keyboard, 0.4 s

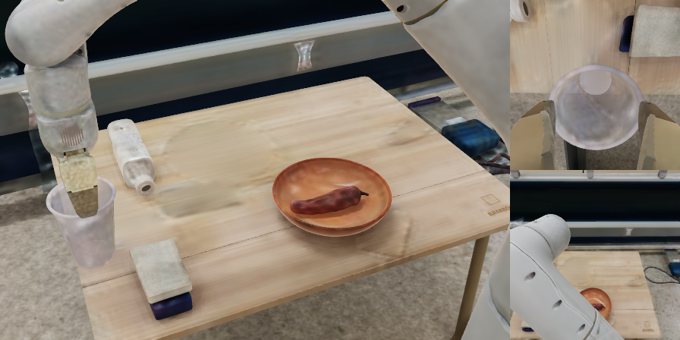R -266 538 693, 0 100 0, 40 0 -91, 90. Camera 665, 0 58 82, 100 0 0

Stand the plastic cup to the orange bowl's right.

> x9
